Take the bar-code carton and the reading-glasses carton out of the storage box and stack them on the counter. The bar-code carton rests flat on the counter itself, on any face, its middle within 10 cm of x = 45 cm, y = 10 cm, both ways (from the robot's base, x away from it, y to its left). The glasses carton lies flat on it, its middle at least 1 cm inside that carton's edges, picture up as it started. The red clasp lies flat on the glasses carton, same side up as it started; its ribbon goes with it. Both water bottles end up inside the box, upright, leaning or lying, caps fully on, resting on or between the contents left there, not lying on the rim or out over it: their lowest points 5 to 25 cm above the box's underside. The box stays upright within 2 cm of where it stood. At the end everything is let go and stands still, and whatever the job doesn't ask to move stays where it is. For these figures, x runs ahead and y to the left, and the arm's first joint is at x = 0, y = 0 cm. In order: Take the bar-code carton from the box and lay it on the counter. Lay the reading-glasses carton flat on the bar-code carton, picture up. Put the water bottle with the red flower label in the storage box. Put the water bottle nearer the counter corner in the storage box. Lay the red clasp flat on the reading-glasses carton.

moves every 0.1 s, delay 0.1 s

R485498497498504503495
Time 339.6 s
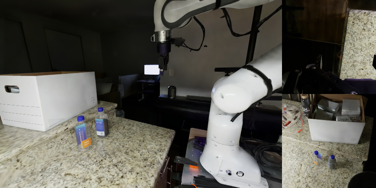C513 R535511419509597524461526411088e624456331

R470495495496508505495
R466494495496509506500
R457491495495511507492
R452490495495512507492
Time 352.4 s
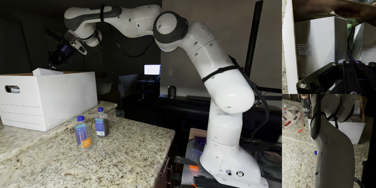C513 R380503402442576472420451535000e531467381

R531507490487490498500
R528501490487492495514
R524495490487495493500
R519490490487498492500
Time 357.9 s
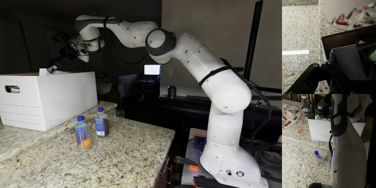C513 R388503387461560430413502550048e525480389

R500506501
R500506501
R500506501
R500506501
R498500501503500503490
R496494502503501506490
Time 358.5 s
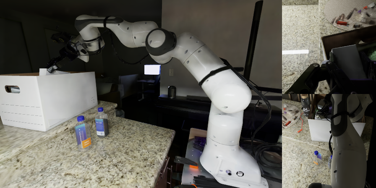C513 R388503386461560430413500549047e525479389

R493486503504501509490
R492480503504501511490
R494465502504501513460
R495452501503501515460
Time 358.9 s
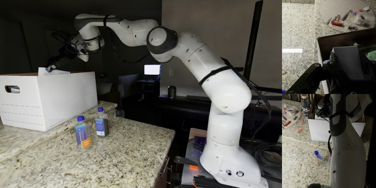C513 R386501388457560433413492549043e526478388

R501438499502500515460
R507430497502500514460
R515428496501500511460
R520429494501500509490
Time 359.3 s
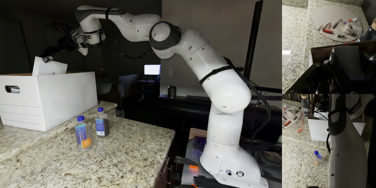C513 R384488388449556435415478549043e529473387

R527432492500500507490
R532435490500500506490
R527454492499499504490
R520471493
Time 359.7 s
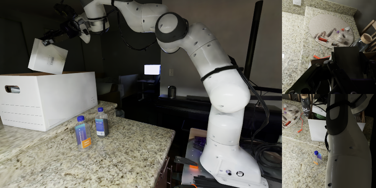C513 R390467387443553437418471549043e534467385

R513486494
R509493494
R507494495
R507491496
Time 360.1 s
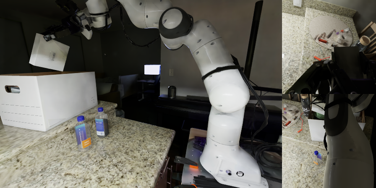C513 R392467386443554437418471549043e537464384

R507488496
R507487496
R507487496
R507487496
R507487496
R507487495
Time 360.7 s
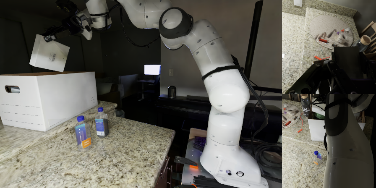C513 R392467387443553437418471549043e537464384

R507489496
R506493497
R505496497
R504497497
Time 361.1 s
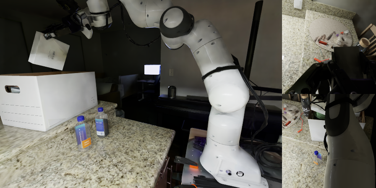C513 R392465386443552437418470549043e538463384

R504498498
R504497498
R504497498
R504497498
R504497498
R504497498
R504497498
R503498499
R502499500
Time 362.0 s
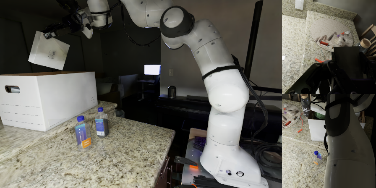C513 R393464386444552436418470548042e538463384

hold
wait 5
R514500496501498501490
R529500492502496503490
R534501492502496503490
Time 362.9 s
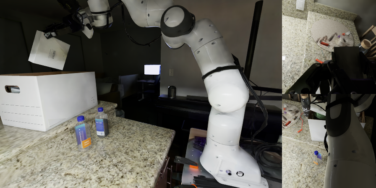C513 R395464385444551434417469547042e541461383

R543502491503496503490
R548504489504496504490
R551506487504495504490
R541507490503497503490
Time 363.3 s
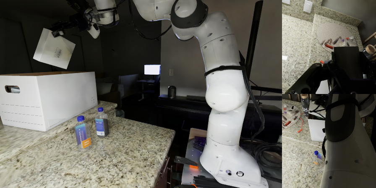C513 R405463382446549432416465542042e549454379

R541509490504497503490
R543511490504496504490
R547512490504495505490
R538508494503496504490
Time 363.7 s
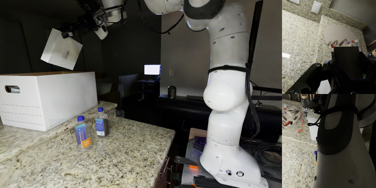C513 R419466378448549430415460535042e560447371

R538511495503496505490
R539513494503495506490
R543517493503494506490
R534513495503496505490
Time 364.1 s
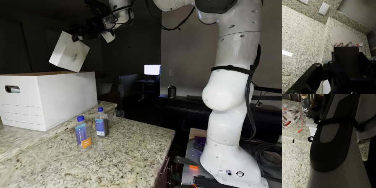C513 R429469376450548428415456530042e566445365

R534516496503496505490
R534519495503495506490
R537524495503493507490
R529518497503495506490
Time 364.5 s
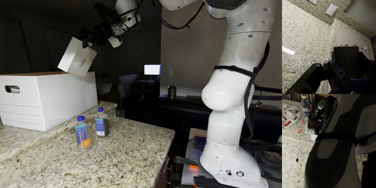C513 R440477374453547426416451522042e572443358

R527521498503495506490
R526524498503494507490
R529528497503493507490
R522521498502494506490
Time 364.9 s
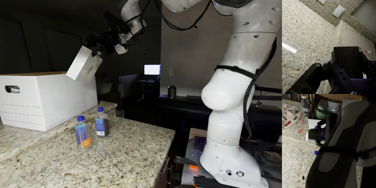C513 R448486373455547424418446516042e576442355

R523522499503494506490
R523524499503494506490
R526529498503493507490
R521522499503494505490
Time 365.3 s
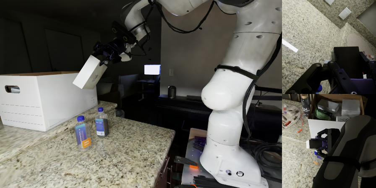C513 R455495373457545422420441510042e577442353

R523524499503494505490
R524525499504493506490
R528530499505492506490
R523524500505493505490
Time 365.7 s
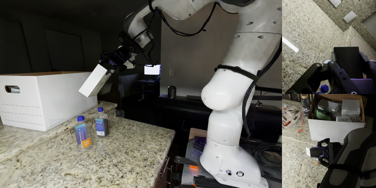C513 R461503372458544420423436506042e578442353

R524525501505493504490
R525527501505492505490
R529531500505491505490
R523524501504493504490
